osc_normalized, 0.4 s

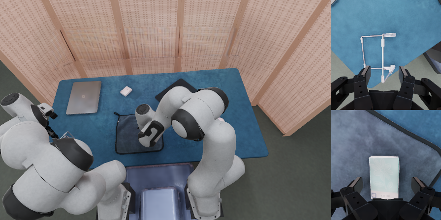R 337 54 34, 0 0 -100, -88 -48 0, 85. L 286 544 242, 0 0 -100, -62 -78 0, 51. Camera -183 -26 1176, 53 -3 -85, -6 -100 0

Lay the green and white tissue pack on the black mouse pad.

[0.000, -0.001, 0.001, 0.000, 0.000, 0.000, -1.00, -0.001, -0.001, -0.004, 0.000, 0.000, 0.000, -0.19]
